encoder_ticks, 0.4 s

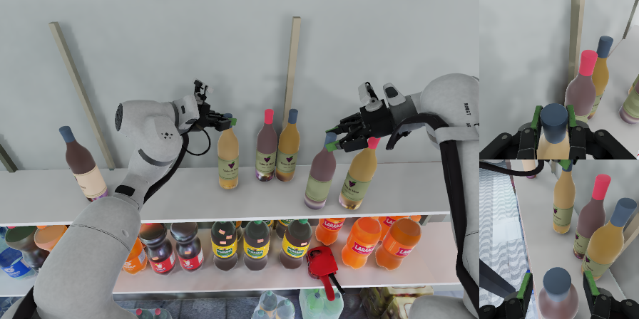R joints 20 2 -34 -76 58 84 -78, 584 -252 266, 22 81 -55, 96 -26 0, 60. L joints -44 10 32 -77 -61 132 61, 704 42 271, 55 -75 -37, -79 -61 4, 29. Camera -22 17 710, 77 -1 -64, -2 -100 -1
2273,2070,1660,1179,2713,3008,1166,60,1553,2160,2410,1168,1357,3550,2746,29

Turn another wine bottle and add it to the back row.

2273,2070,1660,1179,2713,3008,1166,60,1626,2261,2393,1323,1251,3444,2808,0
